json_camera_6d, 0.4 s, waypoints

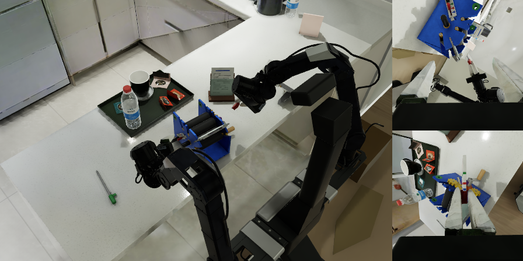R 157 -101 1335, -29 13 95, 74 66 14, 11. L -66 67 1203, 27 -37 89, -28 -91 -29, 96. Camera 1148, 0 -66 -75
{"right": {"position": [0.157, -0.101, 1.335], "rotation": [0.608, -0.740, 0.286, 0.738, 0.660, 0.140], "gripper": 0.011}, "left": {"position": [-0.066, 0.067, 1.203], "rotation": [-0.921, 0.166, 0.353, -0.277, -0.914, -0.295], "gripper": 0.096}}

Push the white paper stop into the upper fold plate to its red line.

{"right": {"position": [0.114, -0.032, 1.224], "rotation": [0.663, -0.435, 0.609, 0.517, 0.855, 0.048], "gripper": 0.000}, "left": {"position": [-0.066, 0.068, 1.203], "rotation": [-0.921, 0.165, 0.353, -0.276, -0.915, -0.294], "gripper": 0.097}}
